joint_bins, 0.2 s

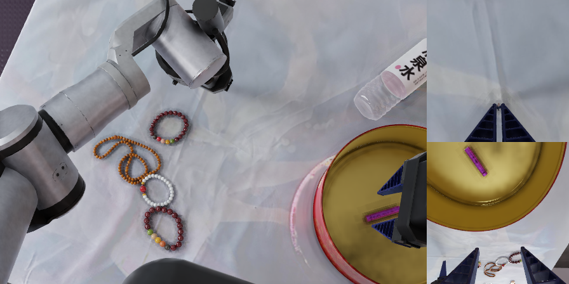R joints -52 -67 34 -106 -93 87 41, 354 -189 193, -2 26 -97, -100 -8 0, 48. L joints -63 23 -40 -49 44 70 69, 535 138 23, 29 -4 -96, -17 -99 0, 8. Camera 104 -22 1092, 29 9 -95, 31 -95 0

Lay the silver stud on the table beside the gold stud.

128 128 128 128 128 128 128 119 140 153 134 87 134 149 117 0
